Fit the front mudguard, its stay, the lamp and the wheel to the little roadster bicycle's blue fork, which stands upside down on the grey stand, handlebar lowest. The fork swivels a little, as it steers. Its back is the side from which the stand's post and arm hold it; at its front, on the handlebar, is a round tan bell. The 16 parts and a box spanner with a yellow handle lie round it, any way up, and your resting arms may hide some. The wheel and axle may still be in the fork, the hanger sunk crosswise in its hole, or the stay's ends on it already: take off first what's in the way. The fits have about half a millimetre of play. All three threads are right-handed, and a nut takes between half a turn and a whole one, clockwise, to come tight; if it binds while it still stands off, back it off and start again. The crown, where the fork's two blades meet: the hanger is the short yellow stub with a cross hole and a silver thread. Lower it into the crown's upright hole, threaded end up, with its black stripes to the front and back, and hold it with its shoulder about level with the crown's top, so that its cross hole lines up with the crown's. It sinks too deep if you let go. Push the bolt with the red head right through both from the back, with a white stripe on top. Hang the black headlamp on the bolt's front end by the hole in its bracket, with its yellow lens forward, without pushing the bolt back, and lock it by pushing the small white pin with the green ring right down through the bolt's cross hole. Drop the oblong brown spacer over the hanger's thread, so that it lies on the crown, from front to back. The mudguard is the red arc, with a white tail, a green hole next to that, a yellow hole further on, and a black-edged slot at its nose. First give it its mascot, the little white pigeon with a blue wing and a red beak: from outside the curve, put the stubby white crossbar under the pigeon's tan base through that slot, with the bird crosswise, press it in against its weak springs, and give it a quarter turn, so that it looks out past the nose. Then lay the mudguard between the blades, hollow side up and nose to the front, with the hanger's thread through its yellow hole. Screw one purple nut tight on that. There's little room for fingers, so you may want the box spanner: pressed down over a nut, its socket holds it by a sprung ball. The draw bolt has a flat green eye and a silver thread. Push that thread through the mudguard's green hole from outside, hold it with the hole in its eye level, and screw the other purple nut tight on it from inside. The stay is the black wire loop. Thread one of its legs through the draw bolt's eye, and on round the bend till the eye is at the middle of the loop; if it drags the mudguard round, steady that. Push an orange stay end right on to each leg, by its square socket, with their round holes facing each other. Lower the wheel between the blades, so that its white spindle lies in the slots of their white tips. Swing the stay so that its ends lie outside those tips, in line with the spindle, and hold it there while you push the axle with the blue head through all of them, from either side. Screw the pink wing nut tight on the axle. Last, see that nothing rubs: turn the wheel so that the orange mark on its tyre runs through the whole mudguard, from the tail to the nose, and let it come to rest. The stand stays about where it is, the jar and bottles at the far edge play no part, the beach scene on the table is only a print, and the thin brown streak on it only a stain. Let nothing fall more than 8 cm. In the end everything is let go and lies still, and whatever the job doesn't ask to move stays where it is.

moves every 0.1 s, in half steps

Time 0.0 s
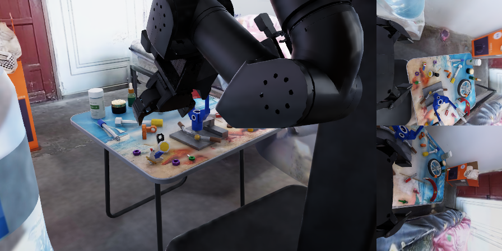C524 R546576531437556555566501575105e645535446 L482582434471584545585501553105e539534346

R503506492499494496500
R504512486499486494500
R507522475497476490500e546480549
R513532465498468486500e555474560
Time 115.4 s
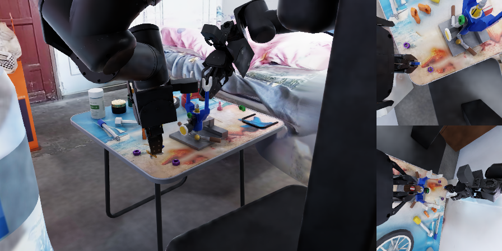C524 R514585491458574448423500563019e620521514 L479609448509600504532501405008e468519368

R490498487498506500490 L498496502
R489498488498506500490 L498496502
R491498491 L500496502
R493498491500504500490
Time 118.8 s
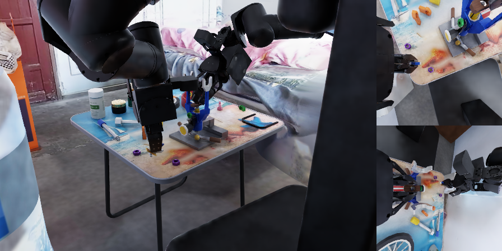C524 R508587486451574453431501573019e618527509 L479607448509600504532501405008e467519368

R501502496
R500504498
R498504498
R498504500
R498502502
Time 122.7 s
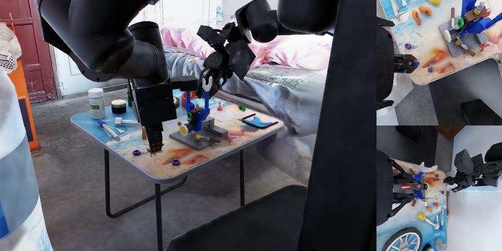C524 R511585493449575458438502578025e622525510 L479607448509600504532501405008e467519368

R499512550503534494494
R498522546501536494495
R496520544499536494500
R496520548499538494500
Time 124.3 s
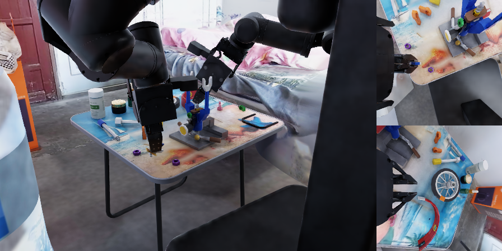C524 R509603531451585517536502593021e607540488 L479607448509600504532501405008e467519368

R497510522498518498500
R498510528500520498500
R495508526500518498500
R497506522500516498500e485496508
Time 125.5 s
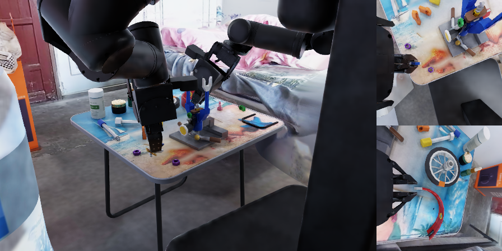C524 R509607540459587528557500582021e600540488 L479607448509600504532501405008e467519368

R498496502
R498496502
R498496502
hold
hold
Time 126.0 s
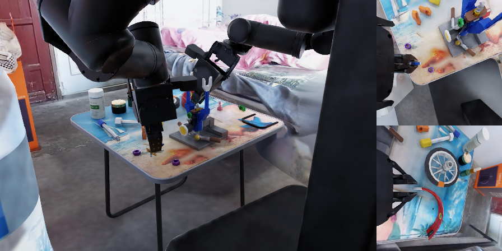C524 R509607540459587528557500582021e600539489 L479607448509600504532501405008e467519368

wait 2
R495512505
R489522507
R491522505
R490518501
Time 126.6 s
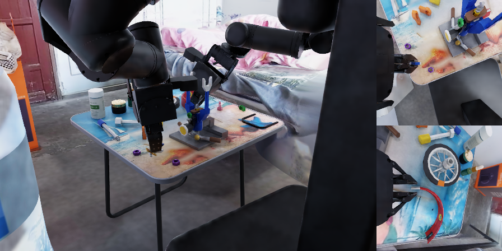C524 R508610541459587528557500582021e598539489 L479607448509600504532501405008e467519368

R490516503e497490520
R490516503e499488524
R497514510
R499508506
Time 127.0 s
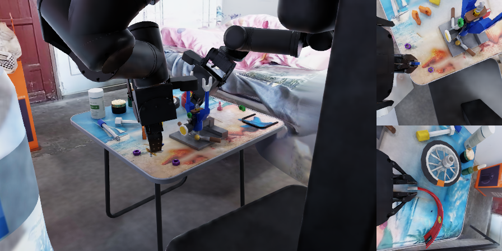C524 R506613542459587528557500582021e597537493 L479607448509600504532501405008e467519368

R496508501
R494512503
R494510501
R496504497e502494512
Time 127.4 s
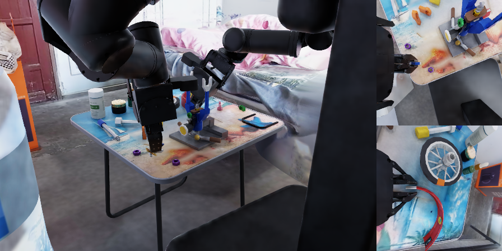C524 R505615542459587528557500582021e597537493 L479607448509600504532501405008e467519368

R496500497e504494513
R501500504500498500479
R500500502500500500479
R500500500500500500488
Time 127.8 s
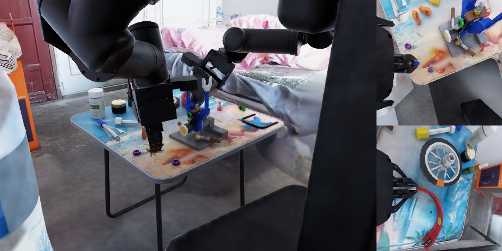C524 R505614543459587528556500583007e597536495 L479607448509600504532501405008e467519368

R498502498500500500493
R498502498500500500493
R498500498500500500493
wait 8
R500490500
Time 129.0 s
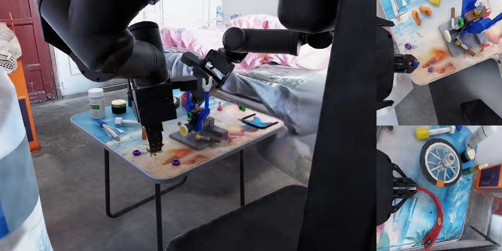C524 R505614542459587528556500583007e598536495 L479607448509600504532501405008e467519368

R502476500
R521474481500486502493
R544482461500472502493
R541498467500478498493
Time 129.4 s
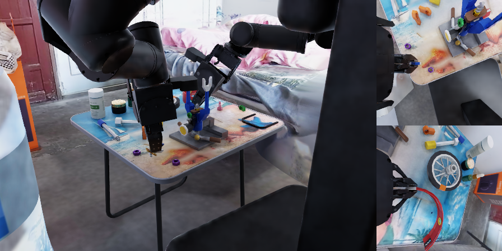C524 R509610538456587523547500588007e605536497 L479607448509600504532501405008e467519368

R539502463500476498493
R543500453500468500493
R541504465500476498493
R542504461500476498493
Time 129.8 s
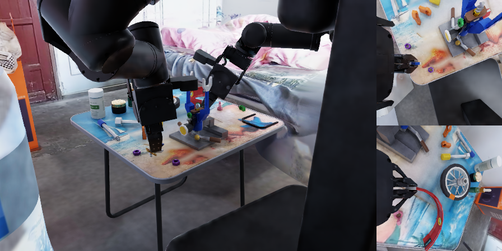C524 R516610532453587516533500594007e614535499 L479607448509600504532501405008e467519368

R545500452500470500493
R541504465500478498493
R542504461500476500493
R545500454500468502493
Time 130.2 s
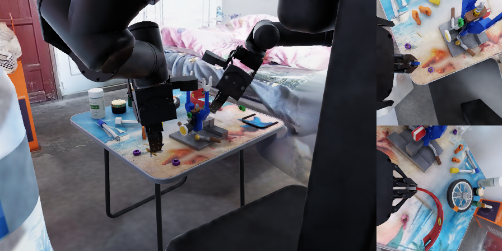C524 R524609523450586506513500599007e625531502 L479607448509600504532501405008e467519368

R541506463500476498493
R539504463500478498493
R536500460500474500493
R541504463498474498493
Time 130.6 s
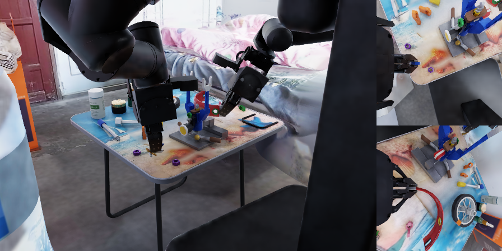C524 R531609515450587497495500600007e633526505 L479607448509600504532501405008e467519368

R533508468498480498493
R525510477500484500493
R521510481500488500493
R521510483500490498493
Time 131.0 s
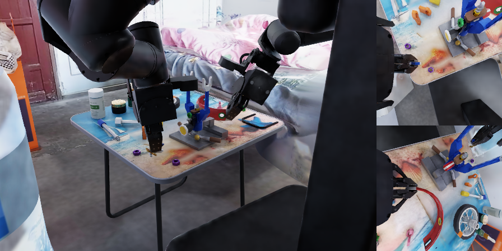C524 R536611511451587492485500599007e636523506 L479607448509600504532501405008e467519368

R516508486500492500493
R509504491
R506510497
R502514498
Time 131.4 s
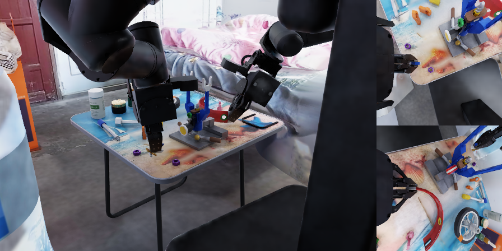C524 R537612510451587492483500598007e637523506 L479607448509600504532501405008e467519368

R502518498
R503512496
R503510496
R502506498
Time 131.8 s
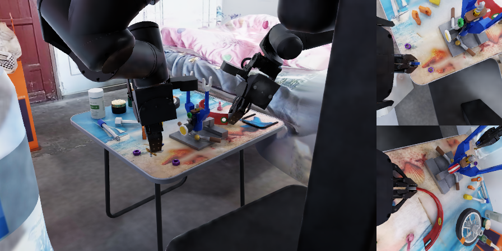C524 R537614510451587491483500598007e637524505 L479607448509600504532501405008e467519368

R502504498
hold
hold
R502502498498498500514
R502502498498498500514
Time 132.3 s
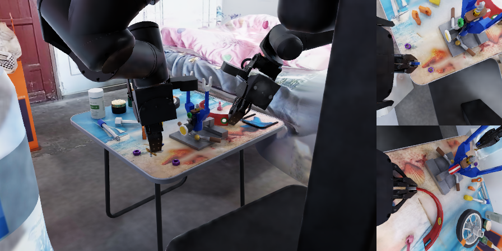C524 R537615509451586490482501598008e636524505 L479607448509600504532501405008e467519368

R502500502500500500512
R499498504
hold
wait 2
R509482505
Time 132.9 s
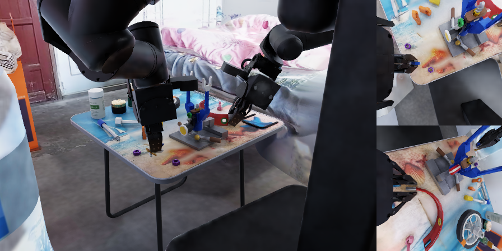C524 R538614509451586490482501598019e637523506 L479607448509600504532501405008e467519368

R519464507
R525456507
R526456505
R518474504
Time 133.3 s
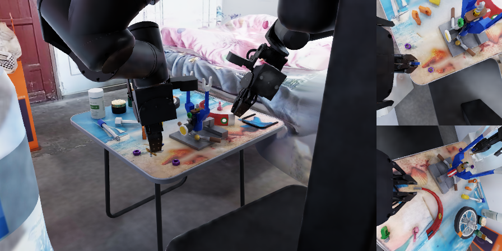C524 R542606510451586490482501598019e642519507 L479607448509600504532501405008e467519368

R508492503
hold
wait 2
R496496501498508498500
R491492505497514496500
